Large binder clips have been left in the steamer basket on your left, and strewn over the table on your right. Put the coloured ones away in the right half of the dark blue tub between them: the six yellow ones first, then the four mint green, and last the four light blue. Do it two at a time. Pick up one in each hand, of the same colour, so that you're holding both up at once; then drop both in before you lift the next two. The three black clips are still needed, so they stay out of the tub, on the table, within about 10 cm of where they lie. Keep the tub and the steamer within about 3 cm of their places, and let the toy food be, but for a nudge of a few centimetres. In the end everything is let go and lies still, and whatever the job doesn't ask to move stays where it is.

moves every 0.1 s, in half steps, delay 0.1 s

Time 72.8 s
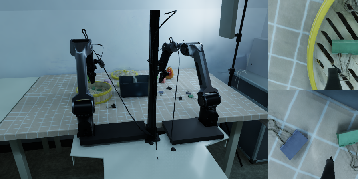C525 R536629563473596495447490585050 L429622550501599513537512408048

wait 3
R494514501498500496500 L499512504497502501500
R489526502494500494500 L502526508494502498500
R479550503490500489500 L501550513489502498500
R472564503490500486500 L502564518487502498500
R476562496489500488500 L502562516488502500500
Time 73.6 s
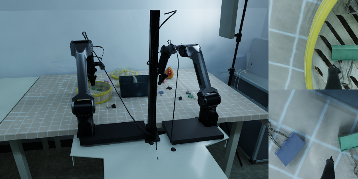C525 R535635564476597492448494585050 L429628551502600508536507407048

R484552492489498488500 L502552511490502501500
R494526494493498493500 L502526508
R498508496 L502506508
R499496497 L500496507
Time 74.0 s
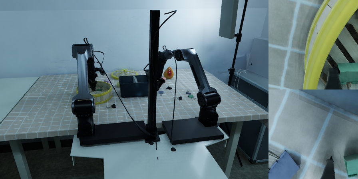C525 R532644563480597486447501585050 L429637551503600501536500407048

R499496497 L500496507
R499496497 L500496507
R499496497 L500496507
L500498507
L499500504
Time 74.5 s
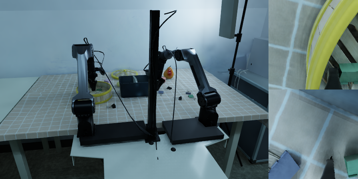C525 R532644563481597486447502585050 L429637552503600502536501407048

R500500500501500498472 L501500503502500501476
R500500500501500498472 L499500502502500501476
R502488501503500502486 L499486502503500499488
R505476503505502503490 L498472499504500501492
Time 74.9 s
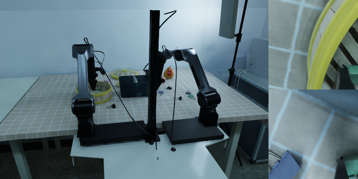C525 R532643562482597486447502585034 L430637552503600502536501407032

R506454506508502505490 L506454499510502499492
R506436506513502509490 L510436499514506497492
R504426505515502510490 L528434497515512491490
R505424503515504510490 L544438495516518487490
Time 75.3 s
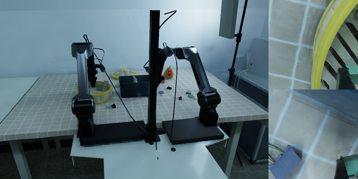C525 R532637563480597490447498585034 L430630553503600508534507406032

R502426504515504510490 L558444495517524482490
R501426503515504510490 L564448497518526480490
R501426503514504512490 L566448498519526479490
R501426503514504512490 L567448501520524480490
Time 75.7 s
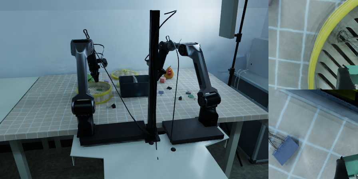C525 R532625564476597499448488585034 L438621552512598515522512403032

R502450501509502508490 L547464502516516487490
R500472500506502506490 L526480500511508490490
R500486500 L512492500506502494490
R500490500 L506494499
